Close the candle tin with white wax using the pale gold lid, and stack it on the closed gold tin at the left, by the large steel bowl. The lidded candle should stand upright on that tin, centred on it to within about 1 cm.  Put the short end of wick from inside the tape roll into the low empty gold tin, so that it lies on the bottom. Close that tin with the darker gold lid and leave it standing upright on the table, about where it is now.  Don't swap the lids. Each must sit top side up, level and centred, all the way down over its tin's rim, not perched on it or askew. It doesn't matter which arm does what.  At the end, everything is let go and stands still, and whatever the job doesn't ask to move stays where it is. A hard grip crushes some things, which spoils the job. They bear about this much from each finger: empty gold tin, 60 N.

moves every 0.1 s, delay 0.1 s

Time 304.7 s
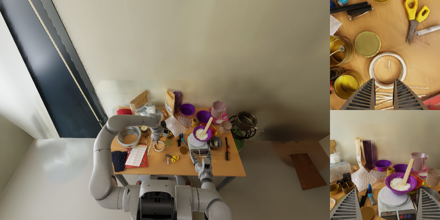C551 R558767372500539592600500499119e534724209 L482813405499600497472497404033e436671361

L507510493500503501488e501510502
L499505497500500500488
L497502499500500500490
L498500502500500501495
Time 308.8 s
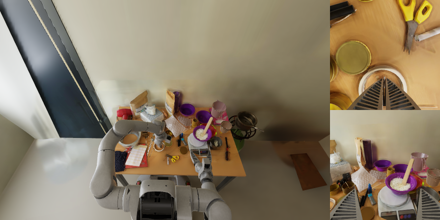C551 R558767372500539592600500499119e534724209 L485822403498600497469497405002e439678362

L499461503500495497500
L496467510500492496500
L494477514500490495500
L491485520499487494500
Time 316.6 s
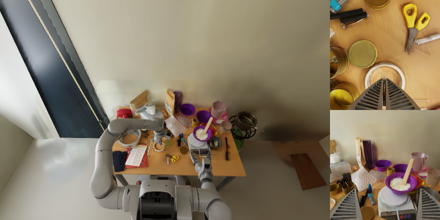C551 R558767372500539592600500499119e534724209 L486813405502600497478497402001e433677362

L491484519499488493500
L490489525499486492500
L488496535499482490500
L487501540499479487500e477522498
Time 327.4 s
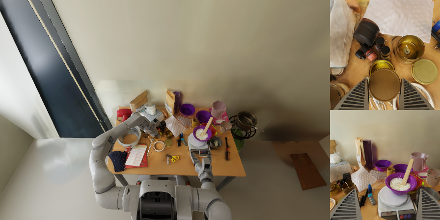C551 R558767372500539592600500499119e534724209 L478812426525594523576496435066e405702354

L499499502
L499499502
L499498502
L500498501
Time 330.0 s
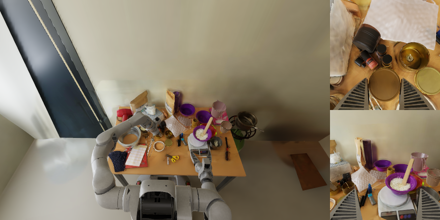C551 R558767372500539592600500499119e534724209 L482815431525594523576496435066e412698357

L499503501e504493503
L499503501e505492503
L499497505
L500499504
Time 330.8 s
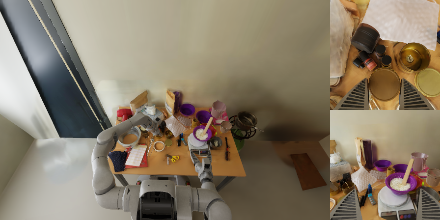C551 R558767372500539592600500499119e534724209 L483816431525594523576496435066e414697358

L499502502
L498503501
L497503501e503496502
L497504500e503496502
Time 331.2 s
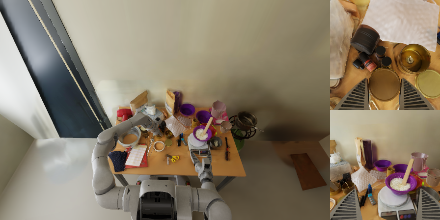C551 R558767372500539592600500499119e534724209 L483817431525594524576496435066e414697358

L500500500
hold
hold
hold
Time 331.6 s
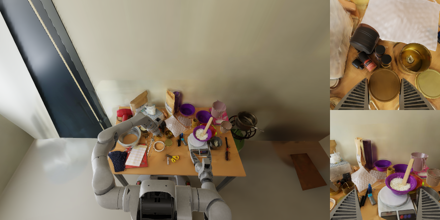C551 R558767372500539592600500499119e534724209 L483817432525594523576496435066e417695359

hold
L499501500498500502500
L499502500496500503500
L500502500496500504500
L499503500496501504500
L500500500500500500500
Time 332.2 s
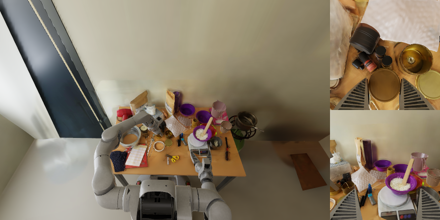C551 R558767372500539592600500499119e534724209 L484817432522596520576496435066e421694360

L500500500500500500500
hold
hold
hold
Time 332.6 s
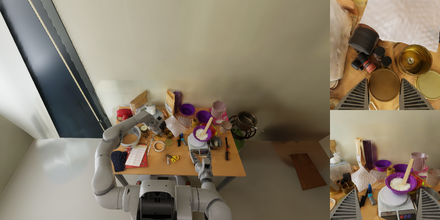C551 R558767372500539592600500499119e534724209 L484817432522595520576496435066e422694361

L498501500
L498501500
hold
hold
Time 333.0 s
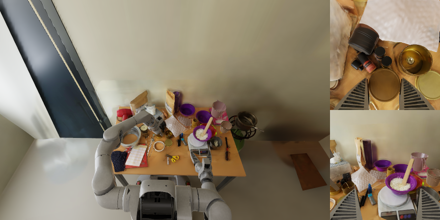C551 R558767372500539592600500499119e534724209 L484817432522596520576496435066e422694361

hold
hold
L499500499500500500514
L499500499500500500512
L500500500500500500507
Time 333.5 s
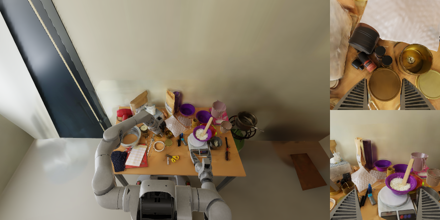C551 R558767372500539592600500499119e534724209 L484818432522596519576496435076e422694361

hold
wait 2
L499492498
L497484496
L496469493
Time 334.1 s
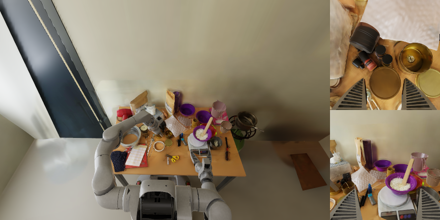C551 R558767372500539592600500499119e534724209 L483813431522596519576496435077e419692360

L494458490
L499465487
L504477485499500501500e493483499
L519488474e503488501
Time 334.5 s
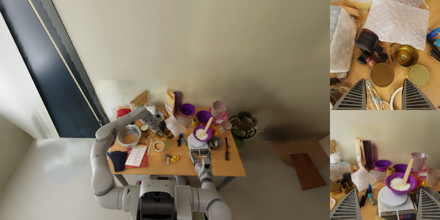C551 R558767372500539592600500499119e534724209 L482804424521596517576495435077e415688359

L532487473500500501500
L538496469499501501500
L539503468
L531510477
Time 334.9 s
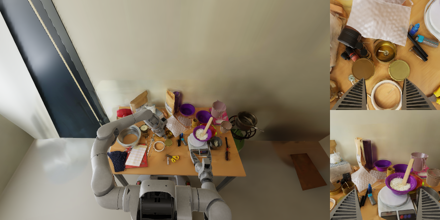C551 R558767372500539592600500499119e534724209 L495801413519597517576497435077e418687360

L520515487
L512520496e515504503
L509524502e517505503
L508513507
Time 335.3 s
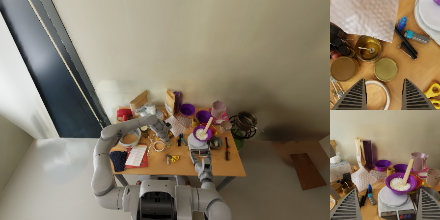C551 R558767372500539592600500499119e534724209 L500809409519597516575496434077e422690361

L506509504
L503506501
L503502500
L502500501
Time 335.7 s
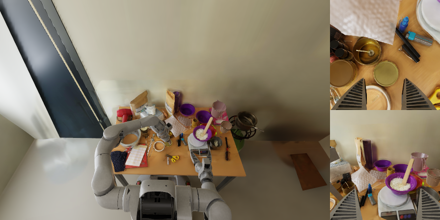C551 R558767372500539592600500499119e534724209 L501811410519597516575496434077e424690361

L502500501
L502500501
L502500501
L502500500
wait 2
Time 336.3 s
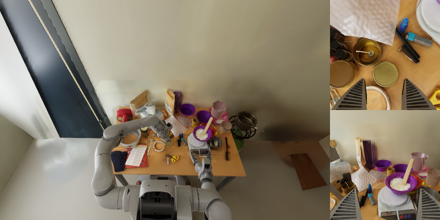C551 R558767372500539592600500499119e534724209 L501811411519597517576496435077e424691361

hold
L502506501
L504512502
L505522503
L507528504
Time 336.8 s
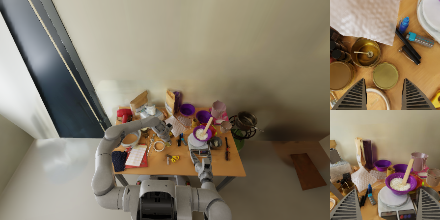C551 R558767372500539592600500499119e534724209 L502816412519597517576496435077e427693361

L506526503
L505520502
L503512501
L502506500
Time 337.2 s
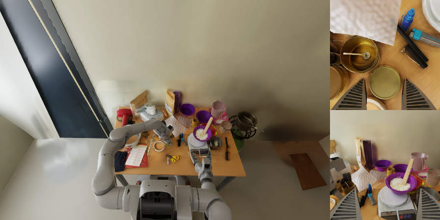C551 R558767372500539592600500499119e534724209 L504824413519597517576496435077e431696361

L501502501500500501495
L500501501500500501495
L499500500500500500492
L498500499499500500492
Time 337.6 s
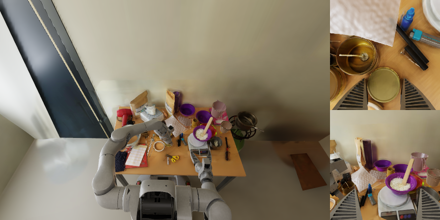C551 R558767372500539592600500499119e534724209 L505825413519597517576496435069e433697361

L498500500499500501492
L499500500500500501492
L499500499500500500495
L499500499500500500506
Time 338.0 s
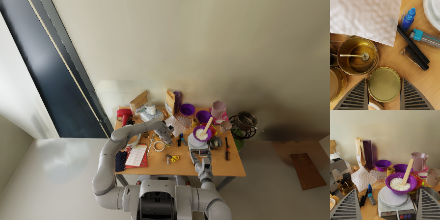C551 R558767372500539592600500499119e534724209 L505825413519597516576496435068e433697361

hold
hold
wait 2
L500492499
L500484499
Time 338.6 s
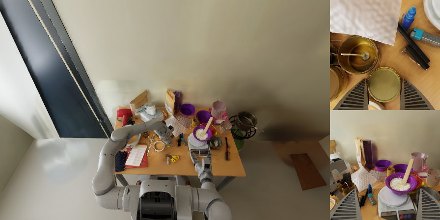C551 R558767372500539592600500499119e534724209 L505824412519597516576496435068e432695361

L499463502
L498446503
L492450506
L486462508502502500500
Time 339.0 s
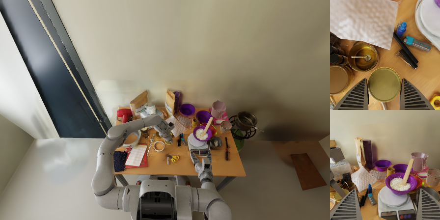C551 R558767372500539592600500499119e534724209 L503806413519597516576496435068e426688361

L472472512
L461476515502502499500
L446480521503503498500
L437483523503503498500
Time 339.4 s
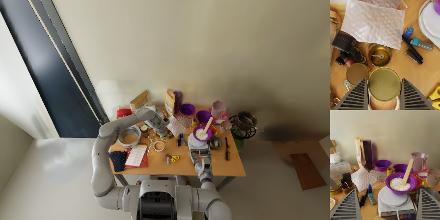C551 R558767372500539592600500499119e534724209 L487798419522596518573496431068e413683358

L433486523502503499500
L434486522502503498500
L435491522502502498500
L435497523
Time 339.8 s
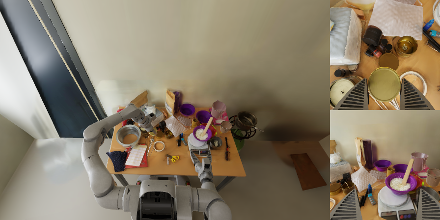C551 R558767372500539592600500499119e534724209 L464795426525595518570496428068e401679354

L447499521
L456499520
L474498513
L487497509
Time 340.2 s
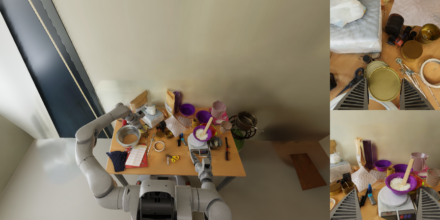C551 R558767372500539592600500499119e534724209 L447796432525595519570496429068e395677350

L495497505
L497497504
L498497503
L498498503
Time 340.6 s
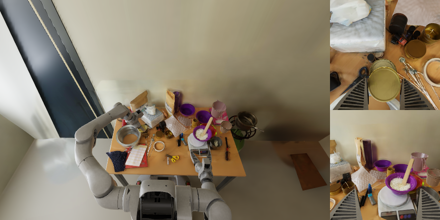C551 R558767372500539592600500499119e534724209 L446796433525595519570496429068e395677350

L499498503
L499498502
L499498502
hold
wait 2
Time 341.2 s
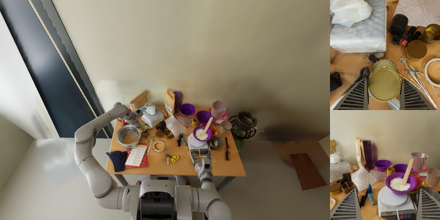C551 R558767372500539592600500499119e534724209 L446796434525595520570496429068e396677350

hold
L503502503
L507504506
L510506507
L510508506
L507507503
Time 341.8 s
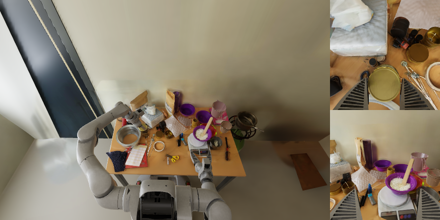C551 R558767372500539592600500499119e534724209 L449797437525595520570496429068e398677352

L504506500
L501504499
L501503499
L501502499
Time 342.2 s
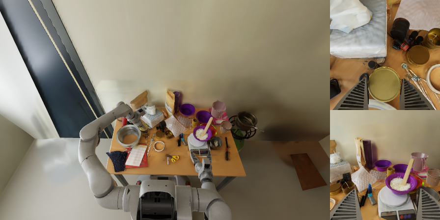C551 R558767372500539592600500499119e534724209 L449798438525595520570496429068e400678353

L501502498
L500502498
L500502498
L500502498
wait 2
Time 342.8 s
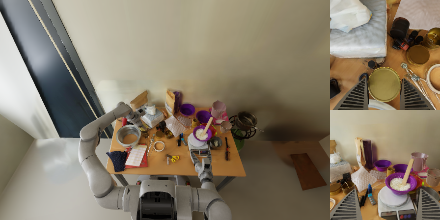C551 R558767372500539592600500499119e534724209 L450798437525595520570496429068e400678353

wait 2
L500502500
L501503501
L501503501
L500502502
L500502502
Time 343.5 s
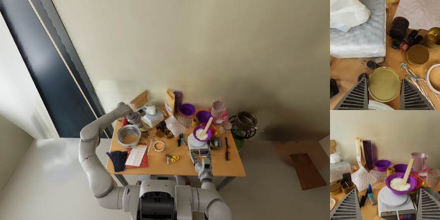C551 R558767372500539592600500499119e534724209 L450799437526595520570496429068e400679353

L501502501
L501502501
L500500500
L500500500
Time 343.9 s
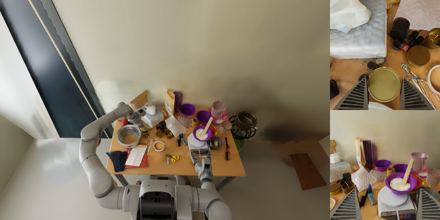C551 R558767372500539592600500499119e534724209 L450799438525595520570496429068e400679353

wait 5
L499499502501500499500
L500499502
L501500501
L502501501
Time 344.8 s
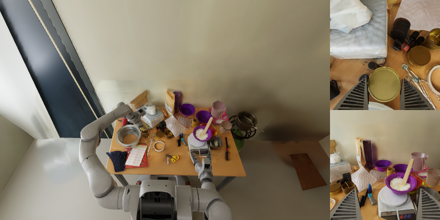C551 R558767372500539592600500499119e534724209 L450799438526594520570496429068e400679353

L502502501
L501502501
L500502500
L500503500
